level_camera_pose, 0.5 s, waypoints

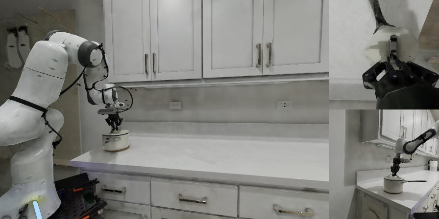R -386 201 1053, 4 98 17, -99 1 17, 22. Camera 356, 0 5 100, 100 2 0
R403550513504598517401501517022

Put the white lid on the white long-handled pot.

R403552514503598517401500517000
